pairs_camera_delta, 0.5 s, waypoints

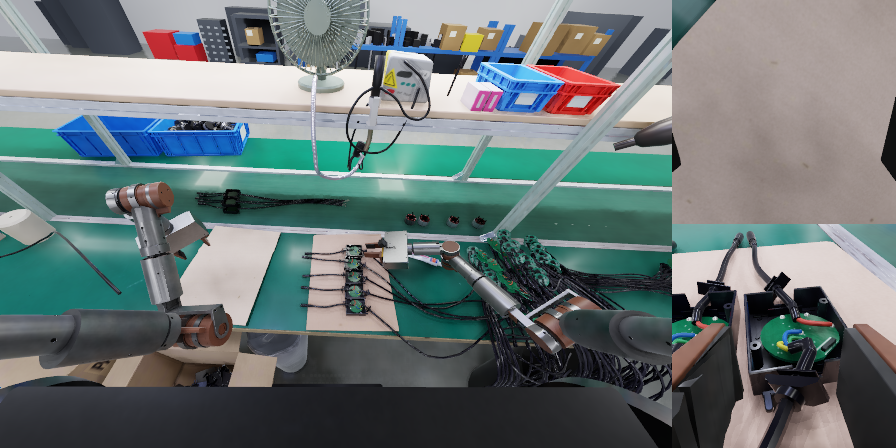R 126 102 831, -93 7 35, 20 -72 67, 33. L -469 81 711, -4 46 89, 80 -52 30, 72. Base. Head 0 49. Camera 720, 4 -67 -74

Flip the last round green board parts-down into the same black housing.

R: position x=+25 y=-10 z=-40 rotation rx=-0.1 ry=-2.0 rz=-13.9 grip=-1 | L: position x=+0 y=+0 z=+0 rotation rx=-0.1 ry=+0.1 rz=+0.0 | base forward=+0 left=+0 turn_left=+0.0
